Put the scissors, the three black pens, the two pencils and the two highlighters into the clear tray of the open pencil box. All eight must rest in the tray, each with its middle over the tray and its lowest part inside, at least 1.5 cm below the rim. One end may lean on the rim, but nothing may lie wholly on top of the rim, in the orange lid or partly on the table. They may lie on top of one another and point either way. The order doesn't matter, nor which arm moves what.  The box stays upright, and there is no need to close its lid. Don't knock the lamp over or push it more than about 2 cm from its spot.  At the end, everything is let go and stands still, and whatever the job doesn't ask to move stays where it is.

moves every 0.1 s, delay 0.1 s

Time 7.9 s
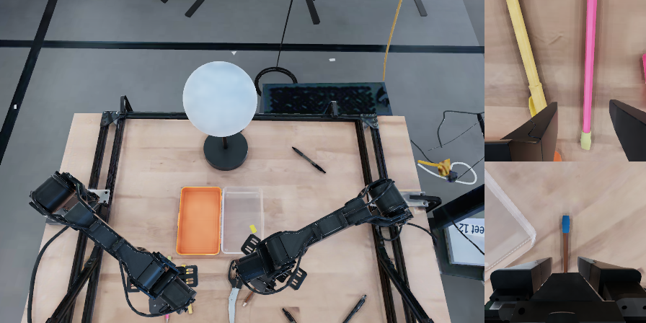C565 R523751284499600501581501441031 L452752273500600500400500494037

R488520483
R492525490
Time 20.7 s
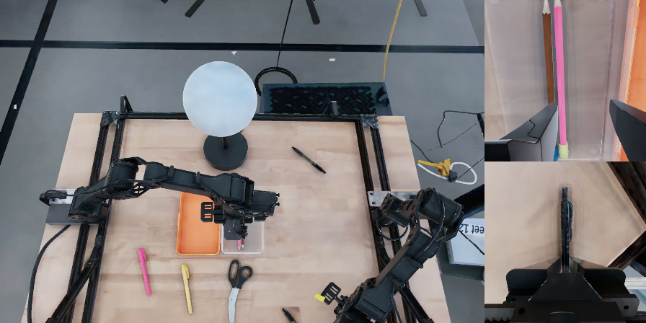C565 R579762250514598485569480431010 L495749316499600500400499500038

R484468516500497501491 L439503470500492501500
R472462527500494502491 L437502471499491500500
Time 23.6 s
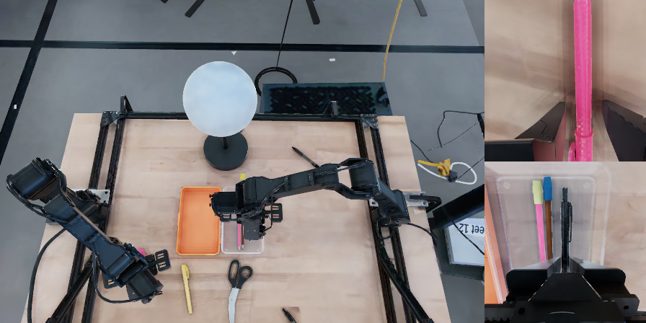C565 R509757320498600501600502499010 L431763281500600500404500471018

R500502500500500499512 L500500501500500500492
R500499500500500500510 L500500500500500500492
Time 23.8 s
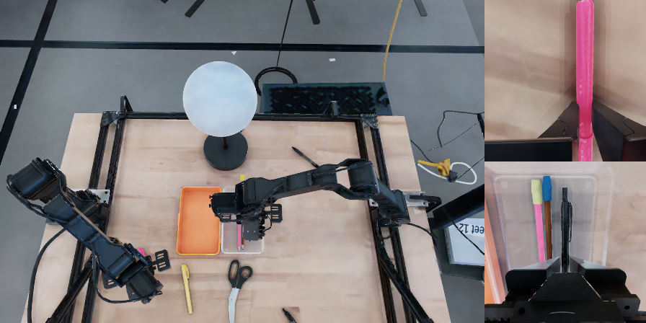C565 R509758320499600501600501499015 L431763281500600500404500471009

R500499500 L500501501500500500492
R500486499
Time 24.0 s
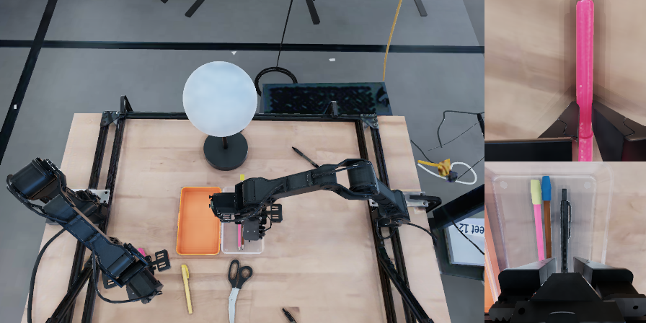C565 R510758320499600501600501499020 L431763281500600500404500471009

R502473499
R509472495500499501518 L502488502
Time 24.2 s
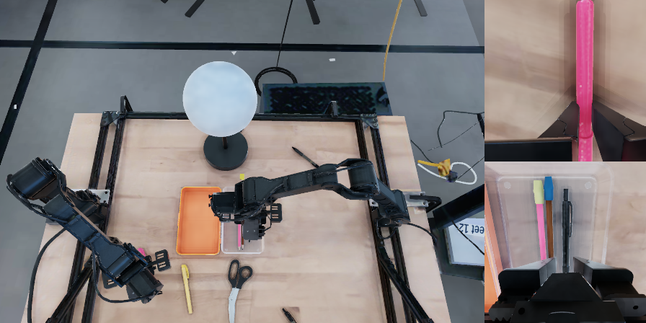C565 R509755319499600501600501499020 L431763281500600500404500471009

R517479491500497500518 L505476503
R533491478500491500511 L522466512500502499492
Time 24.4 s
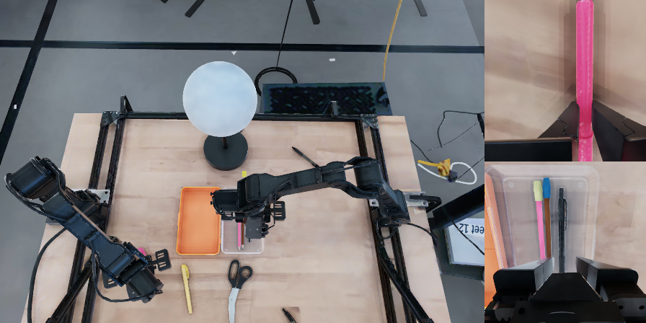C565 R512749318499600501600501500032 L431760281500600500404500471009

R546498468500486500500 L538463522500504499492
R550505454501480500500 L552471530500506499492
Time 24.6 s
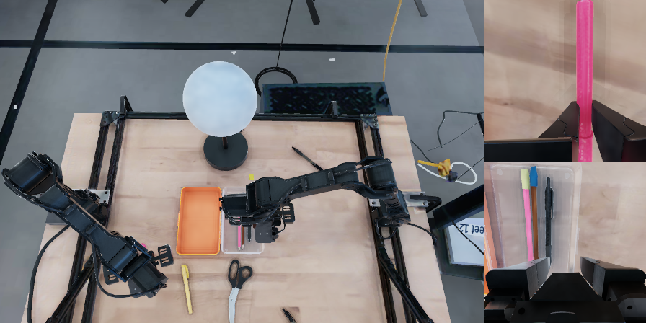C565 R519747313499600501600501507038 L436754284500600500404500472009

R545505447500476500500 L558481533500508499492
R536509439500474500500 L562491535500510499492
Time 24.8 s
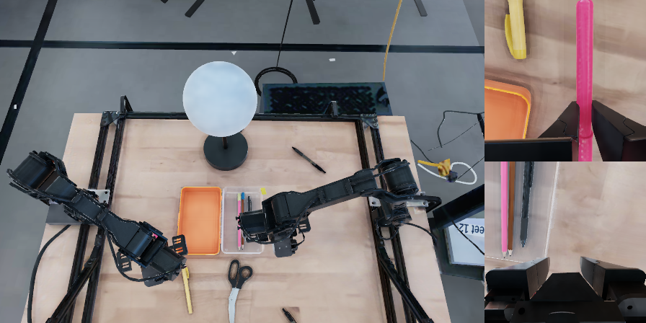C565 R529748304499600501598501521038 L447748291500600500403500476009

R527512436500475500500 L562495535500511499492
R515515434500478500500 L562497536501511500492
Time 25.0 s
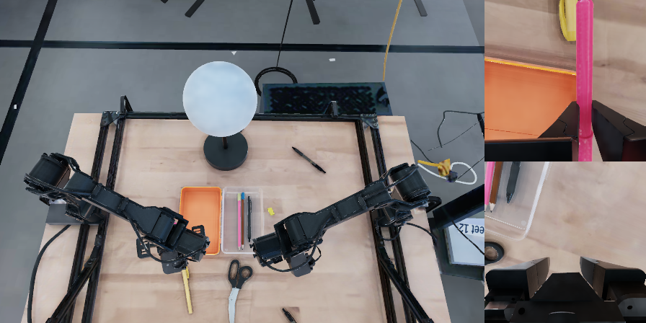C565 R535750291498600501592501539038 L459747298500600500401500483009

R506516434500481500500 L562498535501510500492
R500513448500487500500 L560498534500509499492
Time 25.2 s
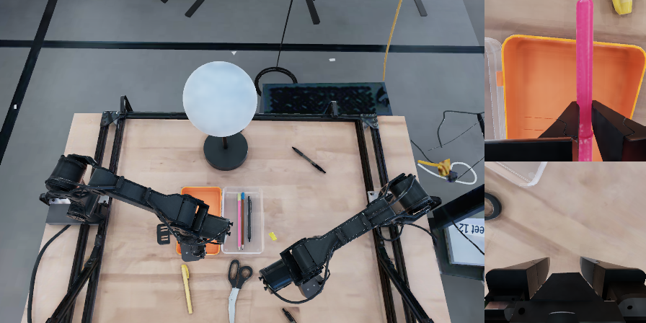C565 R538753278498600501585501553038 L472747305499600500400500491009

R497510462500492500500 L559498534500508499492
R497505482 L546497527500505499492
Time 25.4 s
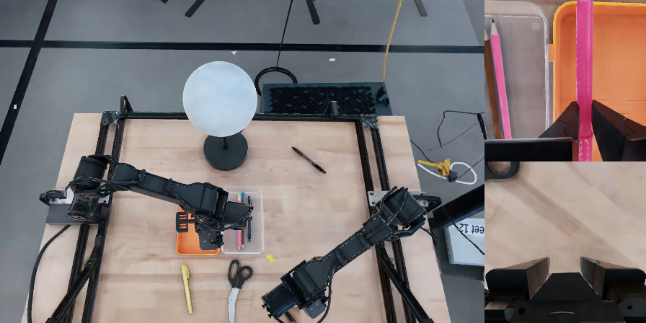C565 R537756268498600500580501560038 L484747312500600500400500496009

R499502494 L534498519500503500492
L516499508
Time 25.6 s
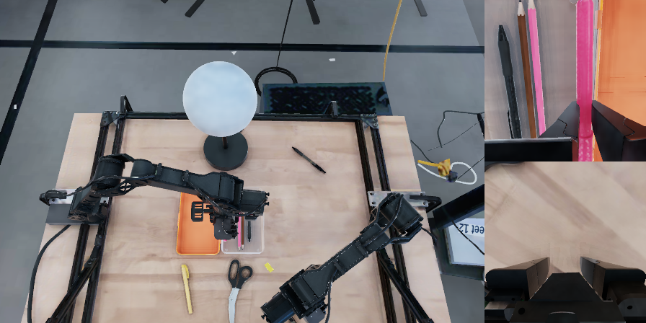C565 R537757265498600500579501561038 L492747317499600500400499500009

L506499502
hold
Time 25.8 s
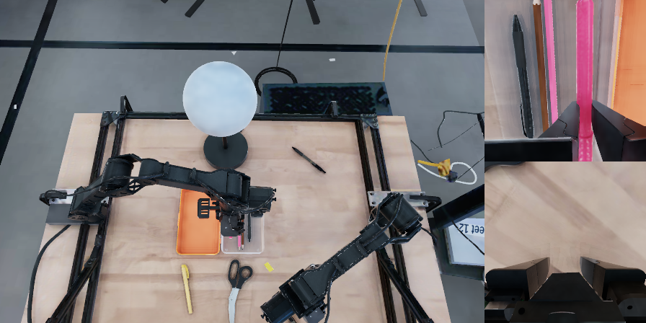C565 R537757265498600500579501561038 L495747319499600500400499500009

hold
hold
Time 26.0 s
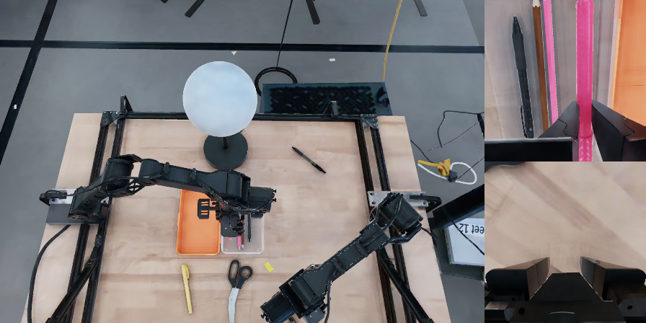C565 R537757265498600500579501561038 L495747319499600500400499501009

hold
R503499490 L500509500
R506499479 L501518501
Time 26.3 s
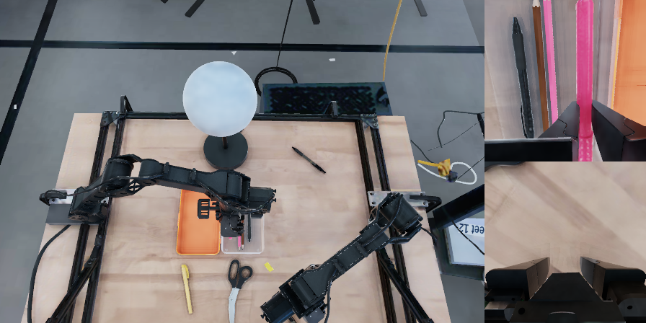C565 R537757264498600500579501561038 L495748318499600500400499501009

R510499462 L501523501
R512499452 L500524501
